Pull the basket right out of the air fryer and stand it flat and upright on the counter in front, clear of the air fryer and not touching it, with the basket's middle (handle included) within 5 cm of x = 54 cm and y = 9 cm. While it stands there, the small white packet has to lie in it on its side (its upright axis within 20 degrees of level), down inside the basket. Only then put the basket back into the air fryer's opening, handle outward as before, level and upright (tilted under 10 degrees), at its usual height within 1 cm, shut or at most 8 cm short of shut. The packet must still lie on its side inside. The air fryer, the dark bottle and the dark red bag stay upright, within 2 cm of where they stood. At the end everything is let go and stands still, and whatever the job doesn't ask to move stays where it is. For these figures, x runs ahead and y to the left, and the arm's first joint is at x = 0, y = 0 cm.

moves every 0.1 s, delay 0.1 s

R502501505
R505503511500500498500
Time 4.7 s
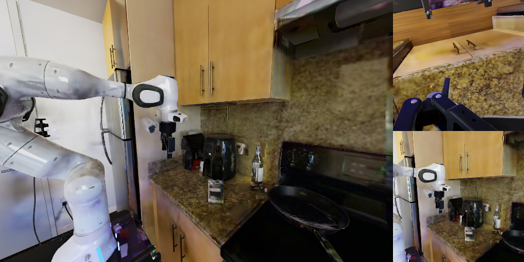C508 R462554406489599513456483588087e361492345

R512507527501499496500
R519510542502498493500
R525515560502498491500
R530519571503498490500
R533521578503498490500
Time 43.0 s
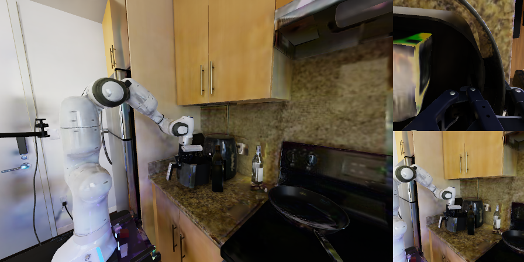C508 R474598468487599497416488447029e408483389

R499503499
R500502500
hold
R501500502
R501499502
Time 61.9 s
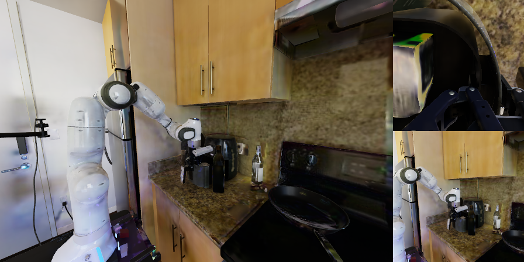C508 R494601472500599511417506444030e415485393

R498502529499507499490
R505502527499505499490
R510501525499504499490
R517501522498502499490
R521501519
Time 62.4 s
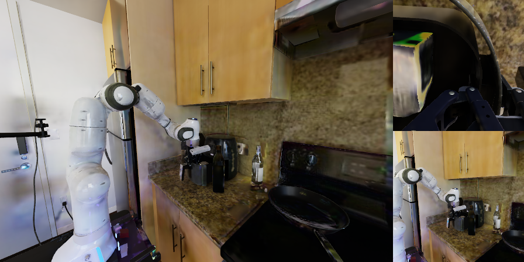C508 R492601480501599511413506450030e416486396

R522501518
R521501515
R518500513
R514500509
R512500508
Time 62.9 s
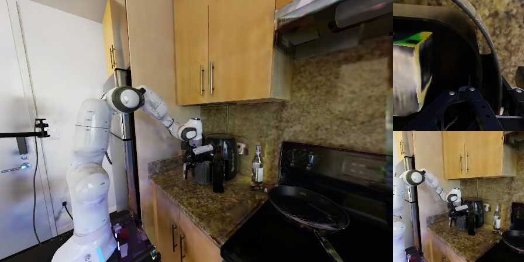C508 R498602484502599512413507452030e419488399

R512500508
R512500508
R513500508
R511501507
R509501506
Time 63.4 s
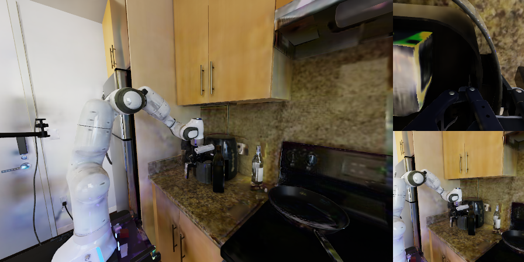C508 R500601486502599512412507452030e421490401

R507501504
R505501503497499500490
R504501503497499500490
R504501503497499500490
R504501503
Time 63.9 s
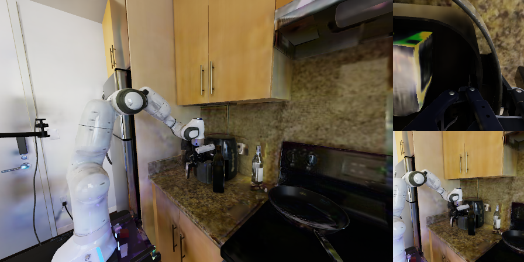C508 R502601486502599511413507452030e422490402

R503502503
R501502503
R500503503
R499503503
R498503503
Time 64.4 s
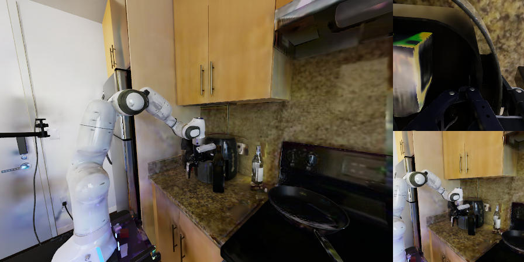C508 R503601486502600509413506451030e423491403

R498503502
R498503502
R498503502
R502502503501498500490
R507502504501497501490
R512502505501495500490
R517502505502493500490
R520502505502491499490
R521501505502490498490
R520500506502490497490
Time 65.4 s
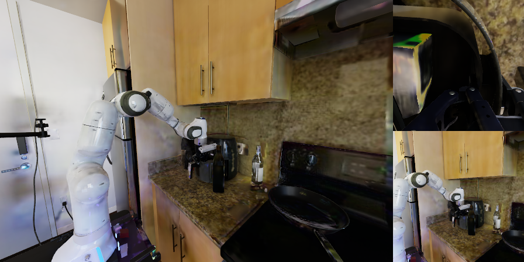C508 R507601487502600509415506448030e425492404

R520499506502490497490
R519498508502491495490
R518498509503491494490
R514498509503493495490
R514498511504494494490
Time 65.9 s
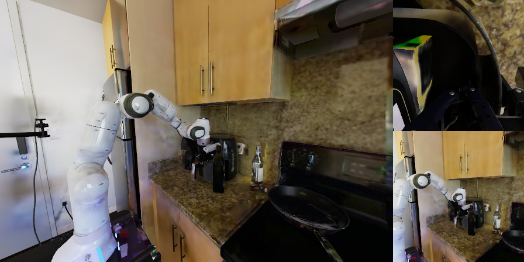C508 R513602487504600509420509441030e427494405

R514498512505494493490
R515498513505495493490
R514501513505495493490
R512504512505496494490
R510507512505497495490
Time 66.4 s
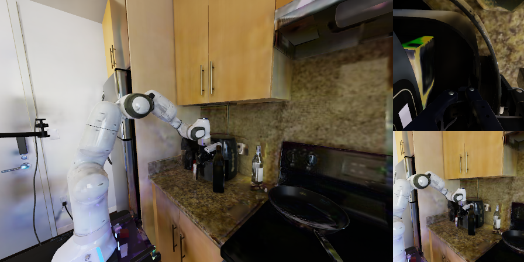C508 R515602487507599510422512438031e428495405

R508507511505498495490
R507507511504498496490
R506506511504498496490
R506506511504498496490
R506506511504498496490
R506506511504498496490
R506506511504498496490
R506506511504498496490
R506506511504498497490
R506506511504498497490
R506506511504498497490
R506506511504499497490
R506506511504499497490
R502505506502499498490
R498504501500499500490
R498504501500499500517
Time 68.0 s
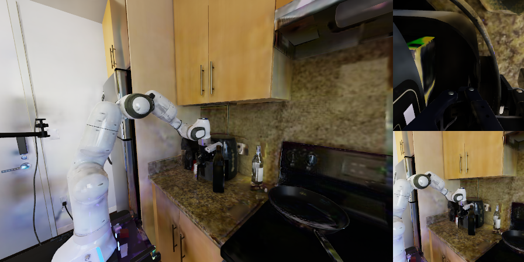C508 R516602487508599510423513437031e428495406

R498504501500499500518
R498504501500499500517
R495510496498500501511
R493516492498500502500
R492517491498501503500
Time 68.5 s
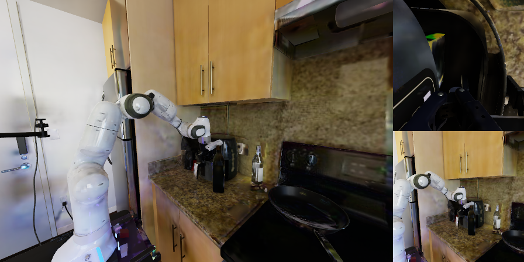C508 R518598490511599512424516437049e428495406

R492517491498501503500
R493516491498501502500
R493515492
R494512492
R497508495
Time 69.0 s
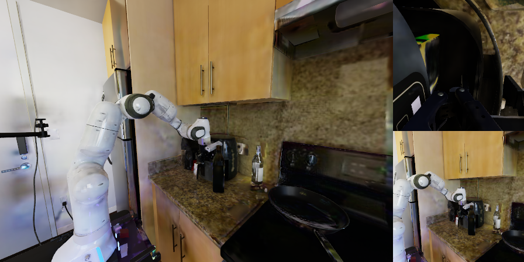C508 R516601488509599510424514436049e428495406

R500503497
R501494498
R500488498
R498473497
R495458495
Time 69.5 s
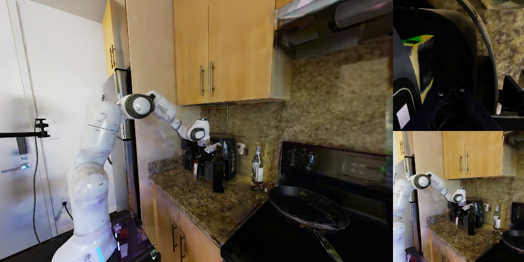C508 R515603488509599510424513437049e427494405

R485446488
R474439481
R461441471
R450447463
R454460463
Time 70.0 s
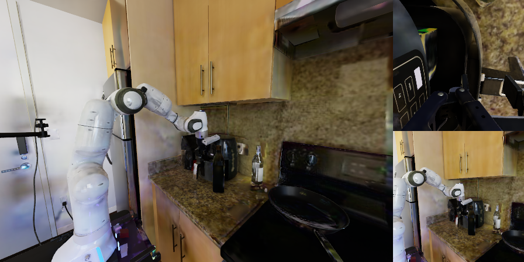C508 R510587485509599511423515437049e421489399

R461471466
R474483475
R485492482
R492497488
R496498492
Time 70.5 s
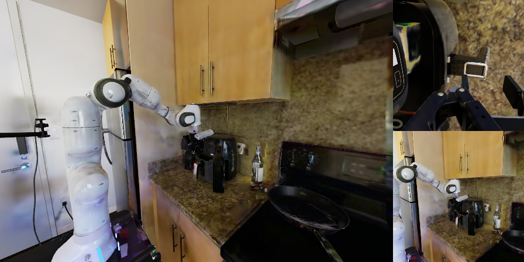C508 R500578478509599512424514437049e411483389

R498497493
R499495494
R499495495
R498495496
R499497497
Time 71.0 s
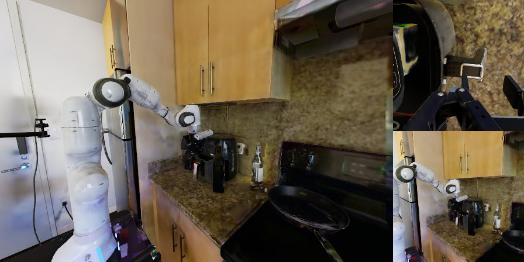C508 R499578477509599510424514437049e410483389

R499498498
R500500499
hold
hold
hold
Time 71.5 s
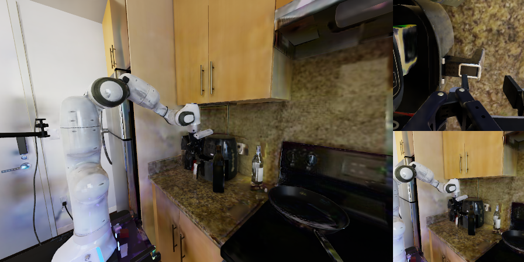C508 R499577476509599510424513437049e410483388

hold
hold
hold
hold
hold
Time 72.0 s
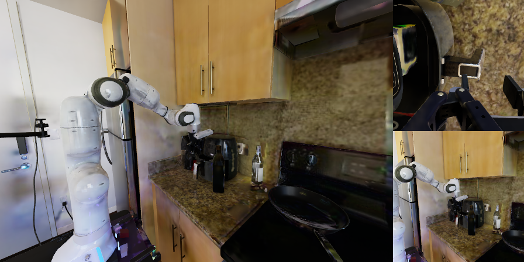C508 R499577476509599510424513437049e410483388

hold
hold
hold
hold
hold
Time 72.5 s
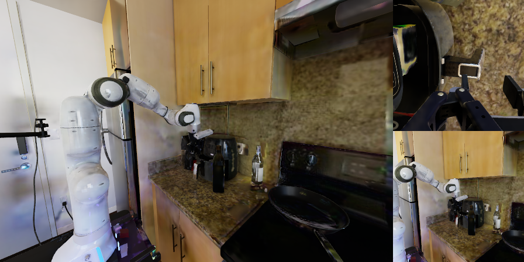C508 R499577476509599510424513437049e410483388

hold
hold
hold
hold
hold
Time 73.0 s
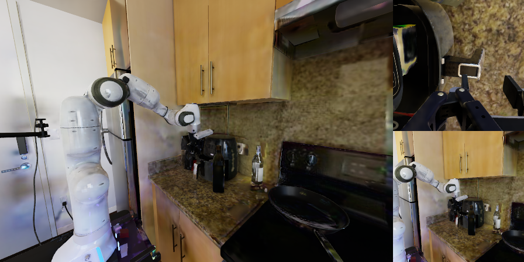C508 R499577476509599510424513437049e410483388

done
